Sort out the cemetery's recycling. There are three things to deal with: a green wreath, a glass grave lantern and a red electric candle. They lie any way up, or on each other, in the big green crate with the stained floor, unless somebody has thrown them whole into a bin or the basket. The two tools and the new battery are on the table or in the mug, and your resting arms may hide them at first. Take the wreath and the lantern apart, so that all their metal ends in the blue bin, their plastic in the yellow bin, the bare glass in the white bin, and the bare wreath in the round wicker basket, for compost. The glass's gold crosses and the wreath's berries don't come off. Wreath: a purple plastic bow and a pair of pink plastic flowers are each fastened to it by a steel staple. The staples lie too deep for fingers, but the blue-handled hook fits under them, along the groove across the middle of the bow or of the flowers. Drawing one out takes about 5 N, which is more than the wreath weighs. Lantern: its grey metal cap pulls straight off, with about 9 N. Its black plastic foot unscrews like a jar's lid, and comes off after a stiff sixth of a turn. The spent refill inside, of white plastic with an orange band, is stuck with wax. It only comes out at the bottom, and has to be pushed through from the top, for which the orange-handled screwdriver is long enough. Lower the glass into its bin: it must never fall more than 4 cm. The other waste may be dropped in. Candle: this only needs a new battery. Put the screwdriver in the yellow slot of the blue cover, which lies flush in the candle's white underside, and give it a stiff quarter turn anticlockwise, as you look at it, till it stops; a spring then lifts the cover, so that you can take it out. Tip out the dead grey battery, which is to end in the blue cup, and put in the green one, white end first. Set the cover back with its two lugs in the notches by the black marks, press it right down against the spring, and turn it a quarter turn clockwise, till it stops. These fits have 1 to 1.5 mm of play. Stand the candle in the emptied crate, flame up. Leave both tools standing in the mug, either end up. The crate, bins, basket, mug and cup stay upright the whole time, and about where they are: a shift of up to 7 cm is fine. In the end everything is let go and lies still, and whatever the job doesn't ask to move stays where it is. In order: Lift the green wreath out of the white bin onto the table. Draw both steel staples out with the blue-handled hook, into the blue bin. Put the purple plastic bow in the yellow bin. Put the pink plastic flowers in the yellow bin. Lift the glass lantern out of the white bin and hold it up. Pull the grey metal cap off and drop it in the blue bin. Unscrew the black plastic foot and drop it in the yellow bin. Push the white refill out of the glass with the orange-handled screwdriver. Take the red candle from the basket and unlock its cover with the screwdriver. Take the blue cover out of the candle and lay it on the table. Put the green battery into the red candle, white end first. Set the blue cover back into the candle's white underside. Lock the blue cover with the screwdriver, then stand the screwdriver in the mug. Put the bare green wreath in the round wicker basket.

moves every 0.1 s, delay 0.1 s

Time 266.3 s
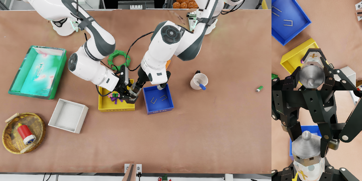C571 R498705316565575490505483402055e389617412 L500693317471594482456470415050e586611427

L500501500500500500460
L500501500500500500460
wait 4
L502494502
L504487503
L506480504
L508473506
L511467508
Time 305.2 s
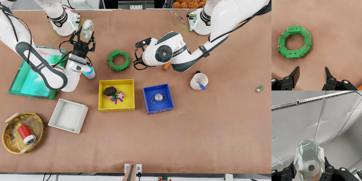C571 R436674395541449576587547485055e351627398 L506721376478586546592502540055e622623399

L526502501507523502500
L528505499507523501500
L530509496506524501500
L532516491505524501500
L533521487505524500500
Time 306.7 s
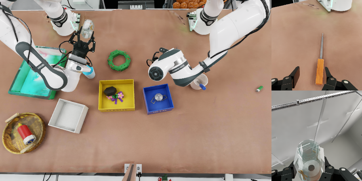C571 R436673395541449576587547485055e351627398 L546736381529573561590501456055e621635391

L508525486499504499500
L505523488
L504522489
L504522491497500499500
L504522492497500499500
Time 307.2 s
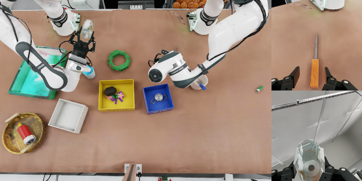C571 R436673395541449576587547485055e351627398 L550740381533572561587502450055e621637390

L503523493496500499500
L503523493496499499500
L502522491496499500500e505514493
L501520489496498500500e505514493
L499518488496498500500
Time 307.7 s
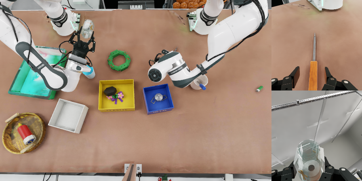C571 R436673395541449576587547485055e351627398 L551742383535571561586501448055e621638390

L497516488496497501500
L497515488496497501500
L497514488496497501500
L497514489496498501500
L496514489496498501500
L496512492497497500500
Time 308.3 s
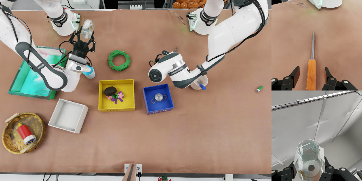C571 R436673395541449576587547485055e351627398 L552744382535572560586501448055e622638389

L496510493497497500500
L496509493497497500500
L496508493497497500500
L497508493497497500500
L497508493497498500500
L497507495498498499500
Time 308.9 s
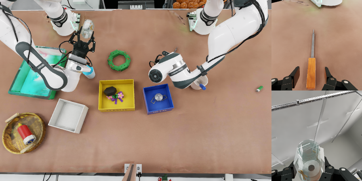C571 R436673395541449576587547485055e351627398 L552745381535573559586501448055e622639389

L497506496498498499500
L497506496498498499500
L497506496498498499500
L497506496498498499500
L497505496498497499500
L497505497
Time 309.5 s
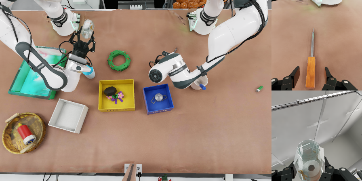C571 R436673395541449576587547485055e351627398 L552746381535573559586501449055e622640389

L498503497
L498502497
L499501497
L499501496
L499500497
L499503498
L499505500
L500507501
L500508503
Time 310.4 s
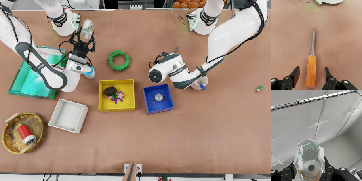C571 R436673395541449576587547485055e351627398 L551747381534573559587500450055e622640389

L501509505
L502509505
L503509505
L504509505
L505509504
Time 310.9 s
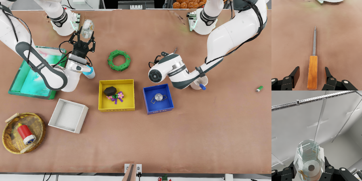C571 R436673395541449576587547485055e351627398 L551749383534573559587501450055e623642388

L505509504
L506510505
L506509504
L506510505
L507510505
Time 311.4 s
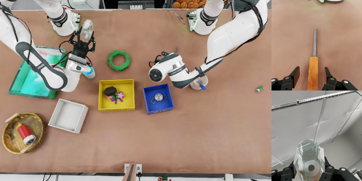C571 R436673395541449576587547485055e351627398 L552751385534573559587501450055e624642388

L506510504
L507510504
L507511504
L507510504
L507510504
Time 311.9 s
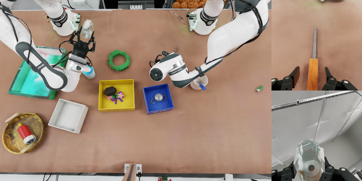C571 R436673395541449576587547485055e351627398 L553754387533573559587501450055e625642388

L507510505
L507510504
L506508503
L505507501
L504505500
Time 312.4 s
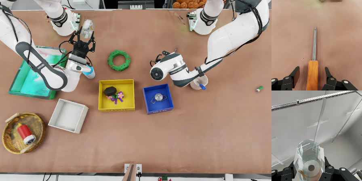C571 R436673395541449576587547485055e351627398 L554756388533573559587501450055e626643388

L504504499
L504504499
L504504499
L504504499
L503502499
L502501499
hold
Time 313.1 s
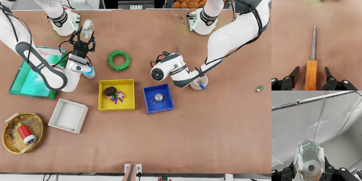C571 R436673395541449576587547485055e351627398 L554757388533573559587500451055e626643387

hold
hold
R507506489495503504490 L500499499500501500460
R514512478490506509490 L500499499500501500460
R521518468485509514490 L500487500500501500460
R524520463482511516490 L500475500500501500460
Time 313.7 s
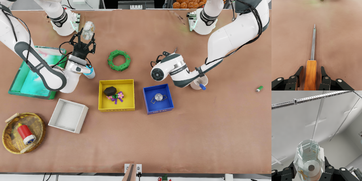C571 R438675392545453576585550481055e352627398 L554757388533573559587500451031e626643388

R524519465481510517490 L499460498499500500476
R524518468481509516490 L500447496499500499478
R520515475484507514490 L502447497499499498478
R519516477485507513490 L498447492496498498478
R518518477486507513490 L493449487494497498490
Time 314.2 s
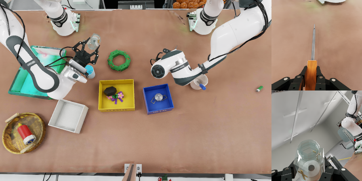C571 R446681379560477577572558461055e354623401 L553747386532575557587500451021e628638389

R516518477487507513490 L490452486494496498490
R515518475486507513490 L487451483493495498490
R515518474486507513490 L484451479492494498490e486470519
R514518475486507513490 L482451477491494499490e485472518
R514518475485506514490 L480450475490494499490
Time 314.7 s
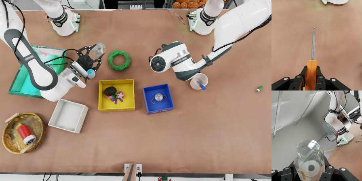C571 R452685370568496573560560447055e357620403 L548734379530581550590494456021e627630394

R514519474485506514490 L478450475489494500490
R512519475485506514490 L477451476489494501490
R512519474485506514490 L476451476489494502490
R511520473485506515490 L475451475488493504490
R510519473485506515490 L476453475488493504490
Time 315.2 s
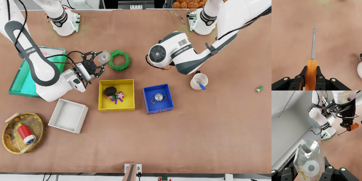C571 R459690361574516566546559434055e361617406 L542721369526589538593489464021e624622399

R510519472485506515490 L476452475488494505490
R510518472484506514490 L477452474487494505490
R510518472485506514490 L478453475487494505490
R510518471485506514490 L478452474487494506490
R510518470485506515490 L479452473486494506490
